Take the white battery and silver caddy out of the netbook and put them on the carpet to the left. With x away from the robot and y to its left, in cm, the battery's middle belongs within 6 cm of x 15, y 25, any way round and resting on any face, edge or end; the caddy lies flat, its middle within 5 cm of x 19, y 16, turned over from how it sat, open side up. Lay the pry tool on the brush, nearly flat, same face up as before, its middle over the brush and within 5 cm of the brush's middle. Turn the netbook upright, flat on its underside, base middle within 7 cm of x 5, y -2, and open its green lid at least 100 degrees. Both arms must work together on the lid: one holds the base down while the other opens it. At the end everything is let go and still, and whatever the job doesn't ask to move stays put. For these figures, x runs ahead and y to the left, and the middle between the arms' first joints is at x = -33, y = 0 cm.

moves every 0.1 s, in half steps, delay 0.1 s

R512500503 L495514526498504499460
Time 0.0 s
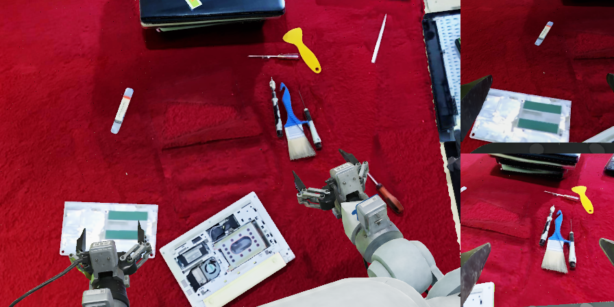C577 R539778308467560573591498542102e611701183 L443775280486558580599501516101e460703136

R523500506498500499500 L492526552496508501460
R537500510497500497500 L488530567496510501460
R541500509 L490530568496510501468e446558560
R542498512497498497500e530484512 L489530565496510501480e446552560
R545500510e529484514 L489532565496510501490
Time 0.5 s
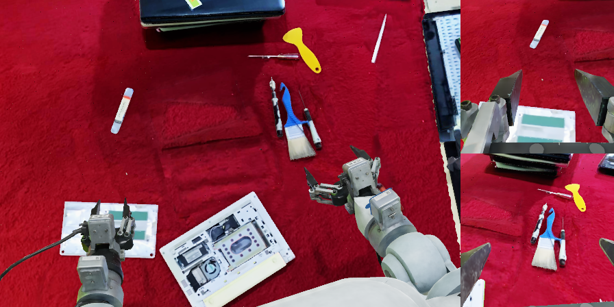C577 R546778310467561572591499542102e614699184 L441782292492562578600501509046e453713145

R544500512497498497500 L490534566496510501500
R543502510 L489532565496508501500
R546500513497500497500 L489532565494508500500
R547502511 L489534565494510500500
R544500512497500495500 L489532565496510501500e453526572
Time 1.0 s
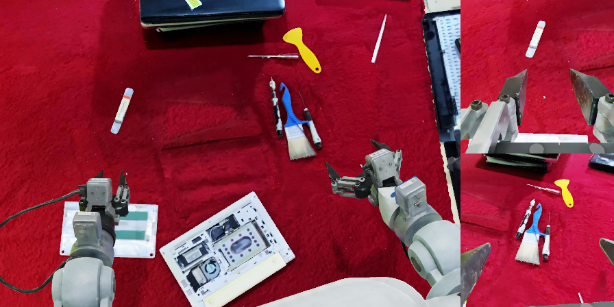C577 R556777312467564570590498543102e620696186 L439790309498565576600501501040e444723162

R545502510 L487534565496510501500e455522573
R544500512497498497500 L487536565494510500500
R547502511 L487534563494510500500
R547500511497500497500 L487532563495510503500
R545502508495500496500 L485536564493508502500
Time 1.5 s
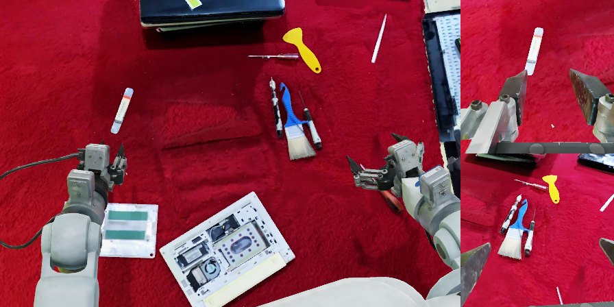C577 R568777315468566568590498544102e624693189 L437799326506569572600502491040e435729183

R545502510 L487536563494508500500
R546500513497500497500 L489534565496510501500e470502581
R545502510 L490534559494510500500e472498579
R539500510497500497500 L486530550494508500500
R528502505 L488522538
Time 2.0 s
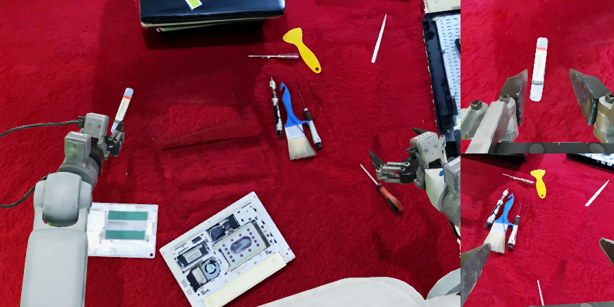C577 R577777318469569566589497545102e628691191 L434807340511572569599501483040e429730199

R525500507 L498526522496506501500
R524502504498498499500 L504532509494510500500
R524500504 L500528506496508501500
R519500505499500498500 L496522505496506501500
R516500502 L497520503496506499500
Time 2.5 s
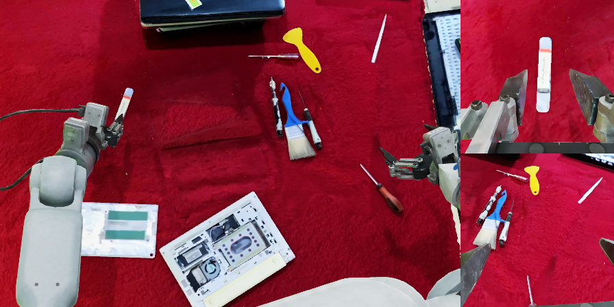C577 R583777319470570564589497546102e630690193 L434814345515575565597501477040e427730209

R512500503 L496516505498506499500
R512500501 L495516503496504501500
R512500501498500499500e512490509 L498516501496504501500
R512500503e514490510 L499514504
R510500503 L499510502
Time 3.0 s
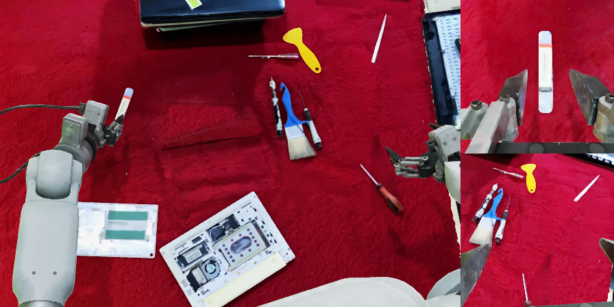C577 R585777320470571564589497546102e631689194 L433817346517576562596500473040e426729213

R506500502 L502504501e490494506
L504500501e491494504
hold
hold
hold
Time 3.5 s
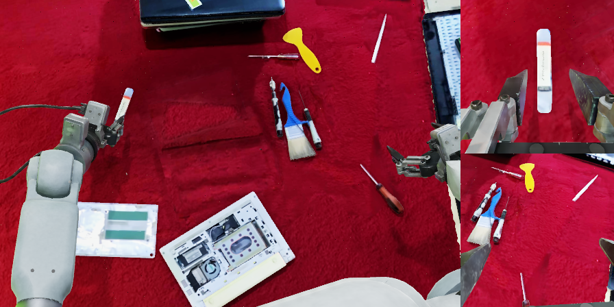C577 R586777320470571564589497546102e632688195 L434818346518576562596500473040e425728214

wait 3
L498520501
L498536501500502500500
L501540498
L504532499
L504526499
L504524499
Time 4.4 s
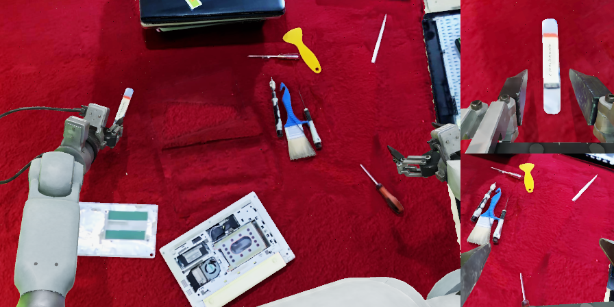C577 R586777320470571564589497545102e632688195 L432824346518576562596500472040e426728217

L505522497
L506518500
L506516500
L506516500
L506516500
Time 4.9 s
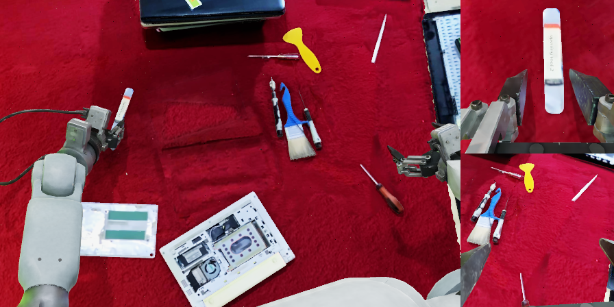C577 R586777320470571564589497545102e632688195 L432829347518576562596500472040e428729220

L507512498
L507506498498500499467
L506502500498502499467
L506502500500502500478
L504502499500500500491
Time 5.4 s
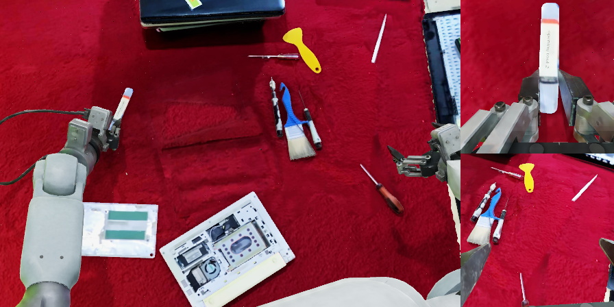C577 R586777320470571564589497545102e632688195 L432830347518576562596500472017e428729221

L505502497500500500491
L504502499500500500491
hold
hold
hold
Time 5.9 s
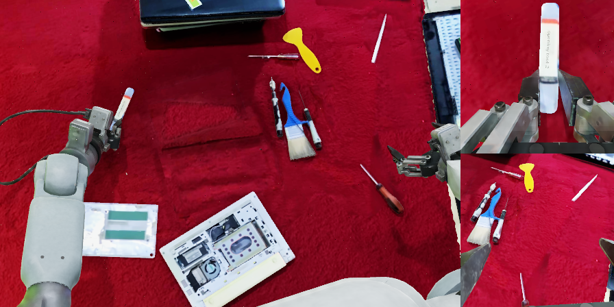C577 R586777320470571564589497545102e632688195 L433830347518576562596500472017e428729220

hold
L500474500
L500448500
L516428502
L533424501502498499490
L560444493503498497490
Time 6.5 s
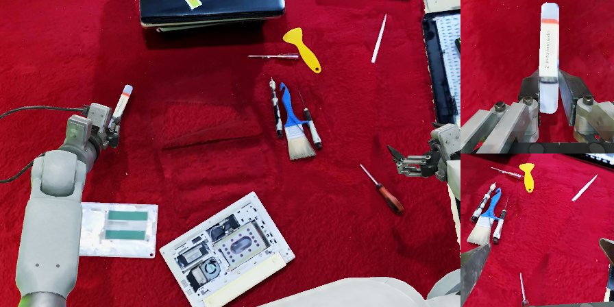C577 R586777320470571564589497545102e632688195 L435821346517577561596500473017e427729216

L568464494505498497490
L575476489504496495490
L550484493
L545482496
L554480492501496498490
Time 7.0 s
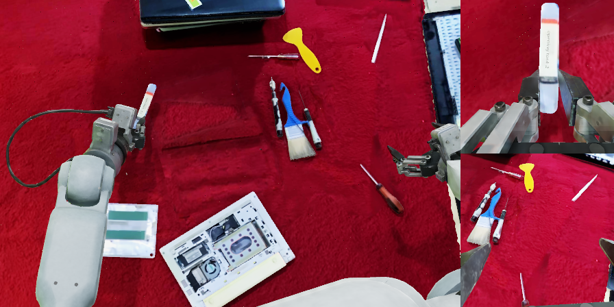C577 R586777320470571564589497545102e632688195 L449814343517576563597499476017e432732208

L579476490
L553484494
L547486494503498497490
L556488490502494499490e516504488
L578486486501496496490e520506489
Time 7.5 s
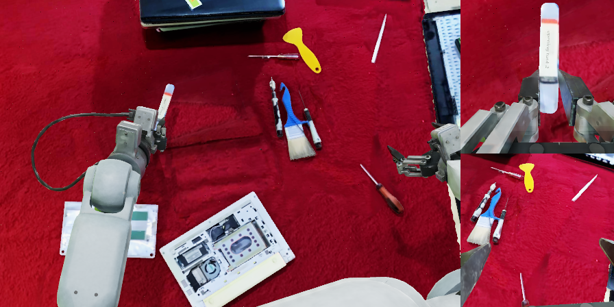C577 R586777320470571564589497545102e632688195 L462811341516575564598497479017e438734205

L554488492
L552492493501498496490
L558494491
L580494487501498496490e522506494
L550494493e496500501
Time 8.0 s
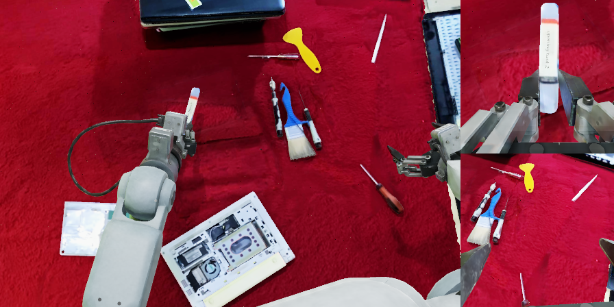C577 R586777320470571564589497545102e632688195 L478809339516574565598495482017e445736202

L548498492501500498490
L553500494502496499490
L578500488502496494490
L553502487e498500506
L546504492501498498490e489498511
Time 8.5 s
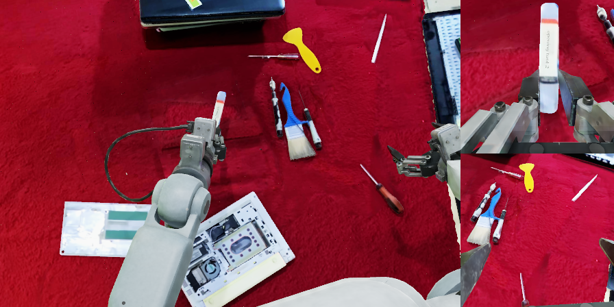C577 R586777320470571564589497545102e632688195 L493809336516573566598491485017e451737202

L551506495504498501490
L578510486501498496490
L551510487
L546510490501498498490e498500516
L554512492502496499490e498500522
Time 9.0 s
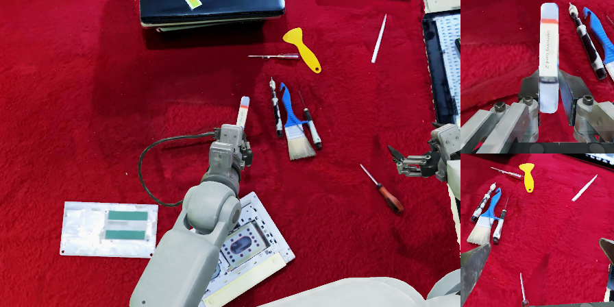C577 R586777320470571564589497545102e632688195 L506811334516572567599490488017e455738203

L568514487
L550512491499500498490
L539508494501498498490
L533510492e499500520
L538510490499498498490e491498525
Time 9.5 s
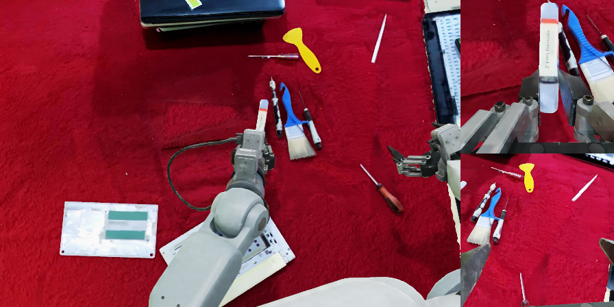C577 R586777320470571564589497545102e632688195 L519814332515572568599488491017e458738207

L526506497
L519504499
L519502497
L515502498e488498520
L515502498500498500490e483498524
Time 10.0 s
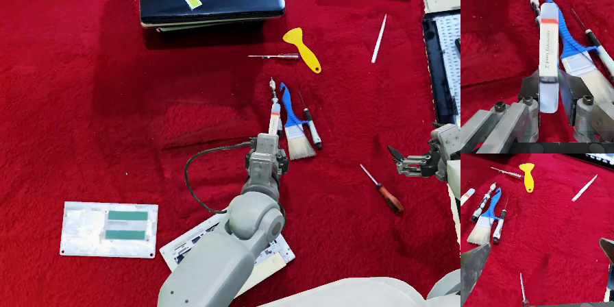C577 R586777320470571564589497545102e632688195 L524815331515572568599488491017e458738210

L511502499
L513502497
L511502499
L506500502e489498511
Le487498511
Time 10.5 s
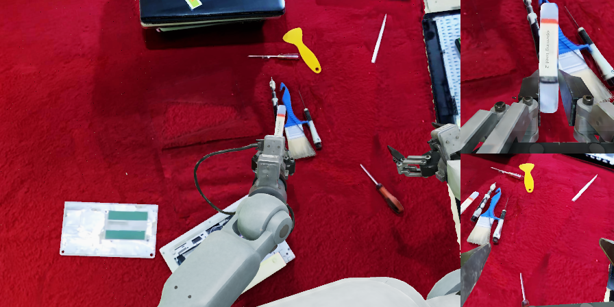C577 R586777320470571564589497545102e632688195 L527816331515572568599488492017e458738213

L495498503
L496500501
L496500499
hold
hold
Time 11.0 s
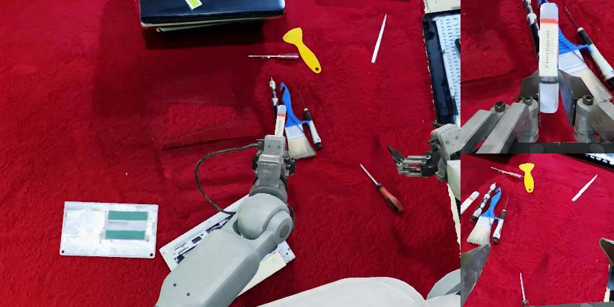C577 R586777320470571564589497545102e632688195 L527816331514572568599488491017e457738214

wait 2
L515510504498500499490
L531520508494500498490
L542522512492500500490
L536522512494502500490e521494543
L528520510496502501490e511494542
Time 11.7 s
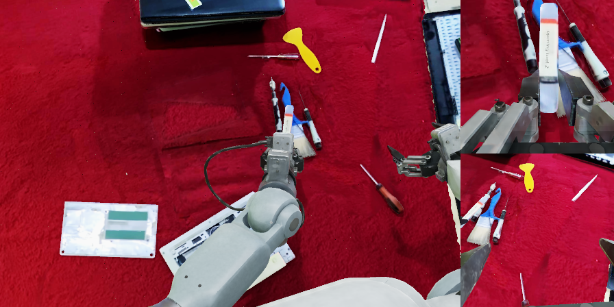C577 R586777320470571564589497545102e632688195 L533819332515574565599487492017e461737218

L516516509497502503490
L515514504
L507514504
L501516502
L502514501
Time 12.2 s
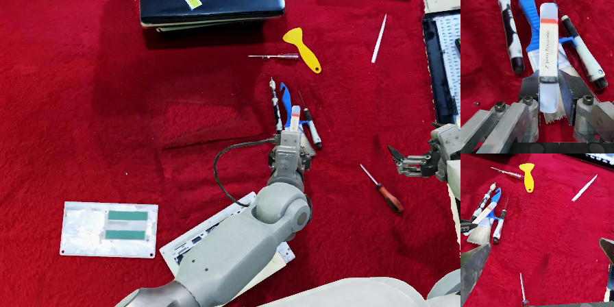C577 R586777320470571564589497545102e632688195 L536824333515576563599488492017e462736226

L500514500
L502514501
L501510502e493492525
L501502504499500502514
L499500502499500502511
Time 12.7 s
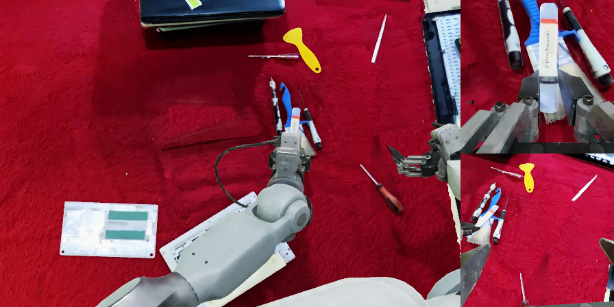C577 R586777320470571564589497545102e632688195 L537827333515576563599488492018e461735230

L499500502500500500508
hold
hold
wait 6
L500482500
L500464500
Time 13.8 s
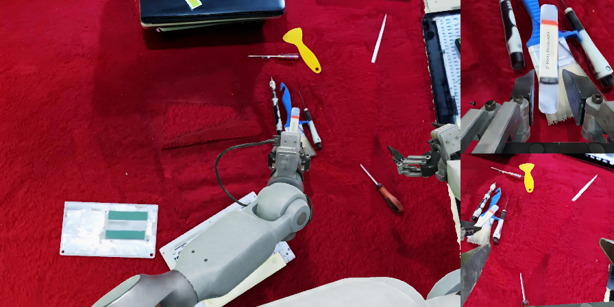C577 R586777320470571564589497545102e632688195 L536826333514576563599488492027e459734231

L496444499502502499500
L493432496502504499500
L477432492507510496540
L468434489512514493540
L470466490507510496540e433488494
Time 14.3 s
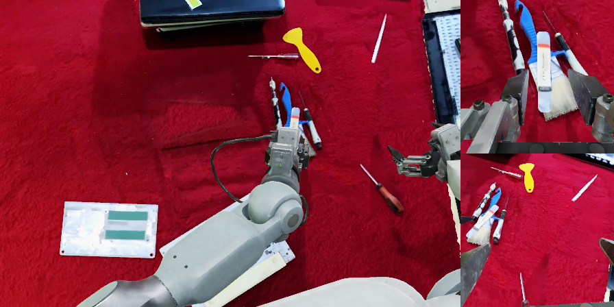C577 R586777320470571564589497545102e632688195 L533812332519574565598486487047e450734228

R477512485494500498500 L474466489508514494540e429482495
R456522471489498495500 L464452486512520493533
R455516475493498496500e508500510 L454468487509514496519
R452514477493498496500e508500515 L472468488510512494506
R443522466487498494500 L475464485510514492500
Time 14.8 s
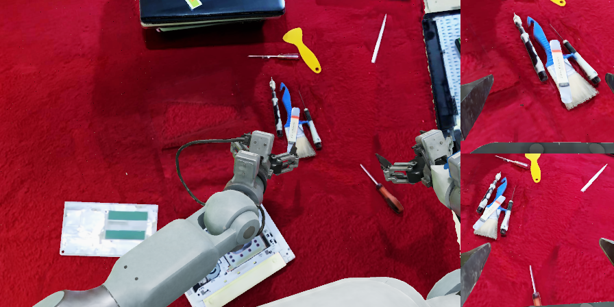C577 R580781316473576560589496546102e632689196 L524803330531567567595483474100e430729225

R431524463487496494500 L459468485510514494500
R453512481494498498500 L474476491507510498500
R454514479492498498500e510506523 L476476489505510497500
R450522470489498493500e513510535 L473468484508514494500
R431524463487496494500 L456468488509514496500
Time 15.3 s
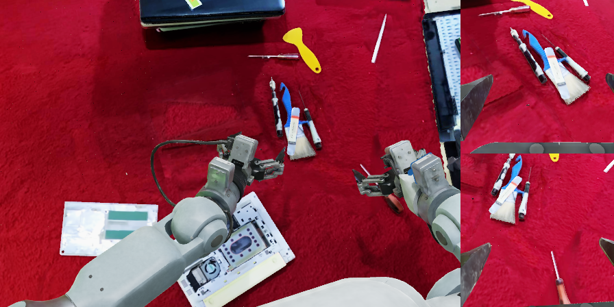C577 R569786309477582552588495547102e633692200 L517796326542560568590480462100e418723221

R453514475492498498500 L474480491507510498500
R454512479494498498500e506516533 L477476492507510496500
R450522472489498493500e506522545 L471470484508514494500
R433524463487496494500 L454468485509514496500e458466472
R452512479492498498500 L473480493507510498500e477482479
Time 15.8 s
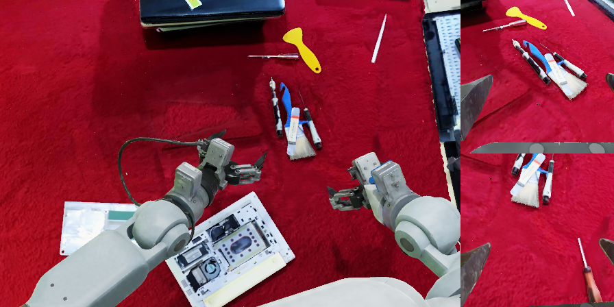C577 R557792301481588543588495548102e634697209 L509788323552553567584479450100e407715217

R454514477493496496500e518510571 L475480491505508495500
R446522471489498493500e513520590 L469472485508512494500
R433526463487496494500 L452470487509514496500
R456516478492496498500 L471478494507508498500
R458516478493496496500e489524555 L471478494507508498500
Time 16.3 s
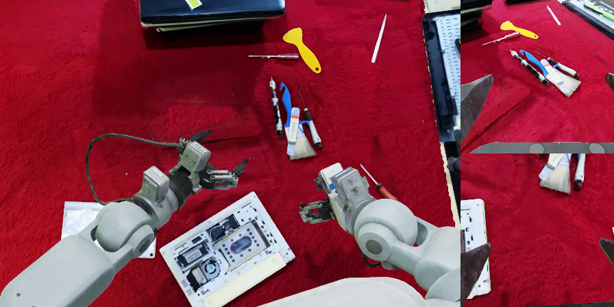C577 R545797294485593535587496549102e635703226 L501782321561546564578479440100e399708212

R450524470489498493500e479534571 L469470485507514496500
R436524468489496495500 L453470489509514496500
R457514482495498496500 L470482496507508498500
R458516478493498496500e471530544 L469484494507508498500
R449524467489498493500e460538557 L466472487508514494500
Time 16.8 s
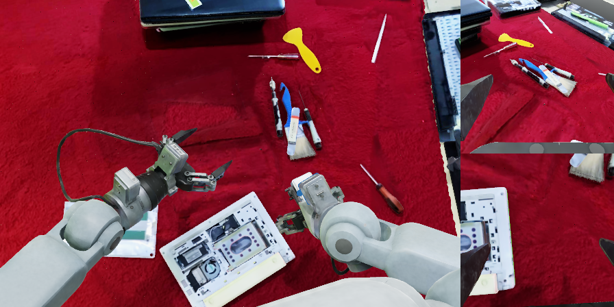C577 R534802287489596527587496550102e629712238 L494775318570539560570480431100e394701209

R436524468489496495500 L449472490509512496500
R456516480492496498500 L466482497506506500500
R462516481493498496500e463526538 L471482494505508497500
R452522472489498493500e445536541 L468472487508514494500e493488488
R436524468489496493500 L448472492509512496500e492486485
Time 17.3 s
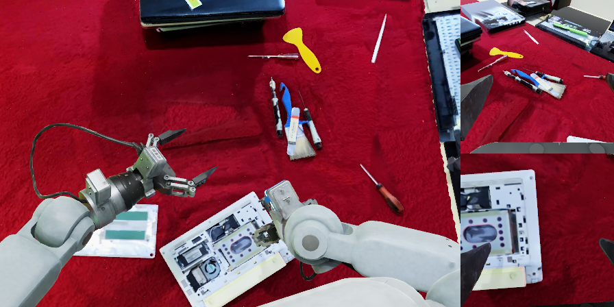C577 R523807279494598517586496551102e618720247 L487767314578531554560482422100e391697207

R460518481493498496500 L466486495506506500500
R462518479491498495500e457518536 L469484494507508498500
R457524474489498493500e446522545 L468474487508512494500
R447522475491498494500 L456478494507510498500
R462518479493498494500 L466484495504508499500
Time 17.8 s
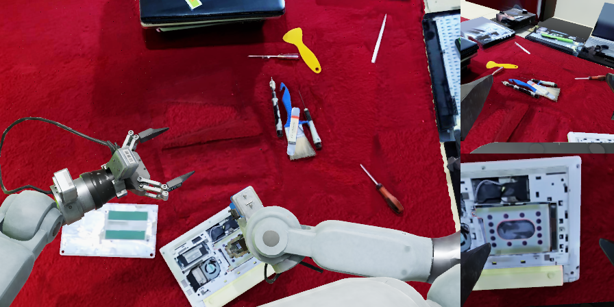C577 R511813272499600508585497553102e605727254 L478761311585524547551486415100e389694206

R476522487491498495500e466506542 L476486496504506499500
R489528495491498494500e476496558 L482490497504504499500
R494526507495498495500 L484492498502504499500
R494520500495498496500 L486494498
R495516496493498496500e483492541 L488496499502502499500
